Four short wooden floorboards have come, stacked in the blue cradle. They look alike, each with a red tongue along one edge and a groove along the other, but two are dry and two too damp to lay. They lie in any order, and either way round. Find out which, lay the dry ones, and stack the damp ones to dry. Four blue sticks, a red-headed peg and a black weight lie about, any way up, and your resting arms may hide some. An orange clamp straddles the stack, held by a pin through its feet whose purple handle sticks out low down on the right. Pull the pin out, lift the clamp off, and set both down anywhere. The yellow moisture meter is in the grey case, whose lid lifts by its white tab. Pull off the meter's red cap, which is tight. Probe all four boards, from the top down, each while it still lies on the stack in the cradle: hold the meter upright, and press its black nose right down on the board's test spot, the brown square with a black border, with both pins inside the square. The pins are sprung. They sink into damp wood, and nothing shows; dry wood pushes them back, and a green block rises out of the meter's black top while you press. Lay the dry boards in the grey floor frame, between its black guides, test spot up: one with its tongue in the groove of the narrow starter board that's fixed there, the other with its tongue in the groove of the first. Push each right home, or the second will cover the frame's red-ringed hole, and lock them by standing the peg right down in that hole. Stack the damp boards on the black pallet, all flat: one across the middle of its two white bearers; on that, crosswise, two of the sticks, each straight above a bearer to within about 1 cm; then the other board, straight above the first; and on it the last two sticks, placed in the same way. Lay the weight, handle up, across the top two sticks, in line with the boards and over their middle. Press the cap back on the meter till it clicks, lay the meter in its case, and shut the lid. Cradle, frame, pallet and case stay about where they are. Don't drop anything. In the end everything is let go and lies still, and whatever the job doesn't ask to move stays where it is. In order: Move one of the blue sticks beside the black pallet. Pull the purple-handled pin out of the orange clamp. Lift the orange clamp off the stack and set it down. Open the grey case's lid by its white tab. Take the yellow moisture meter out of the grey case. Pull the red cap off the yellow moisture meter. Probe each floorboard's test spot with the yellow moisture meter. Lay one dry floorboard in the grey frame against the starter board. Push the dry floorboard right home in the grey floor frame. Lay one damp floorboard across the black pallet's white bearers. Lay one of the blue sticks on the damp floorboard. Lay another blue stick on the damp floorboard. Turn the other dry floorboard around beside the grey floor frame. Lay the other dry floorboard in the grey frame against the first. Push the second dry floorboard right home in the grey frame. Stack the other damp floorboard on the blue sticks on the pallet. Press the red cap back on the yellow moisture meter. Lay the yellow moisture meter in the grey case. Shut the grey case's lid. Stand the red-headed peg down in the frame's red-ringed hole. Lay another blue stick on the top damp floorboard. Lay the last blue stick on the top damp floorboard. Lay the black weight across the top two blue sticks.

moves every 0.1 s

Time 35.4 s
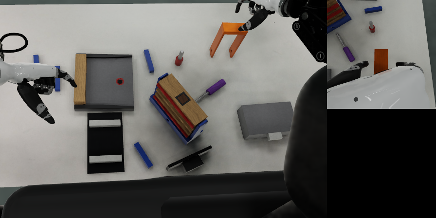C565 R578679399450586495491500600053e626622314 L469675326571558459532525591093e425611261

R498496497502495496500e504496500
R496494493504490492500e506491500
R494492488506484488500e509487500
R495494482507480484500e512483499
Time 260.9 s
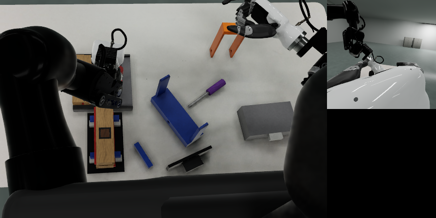C565 R556642371402485484485489598056e643638295 L500702366536593508491495599021e470600308

L500505500
L500505499
L500505499
L500505499
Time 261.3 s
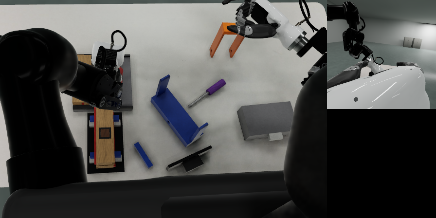C565 R556642371402485484485489598056e643638295 L500703366536593508490495599021e471601308

L500505500
L500504500
L500504500
L500503500
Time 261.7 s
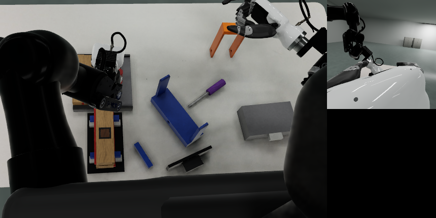C565 R556642371402485484485489598056e643638295 L499705366536593508490495599021e471603308

L500501500
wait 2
L501501500
hold
L500501500500500500533
L500500501500500500533
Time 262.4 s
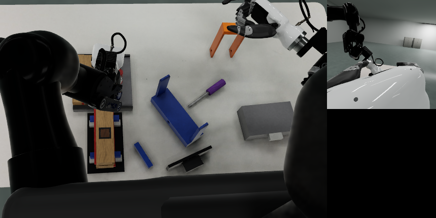C565 R556642371403485484485489598056e643638295 L500705366536593508491495599032e471603309

L500500500500500500521
L500501499500500500506
hold
hold
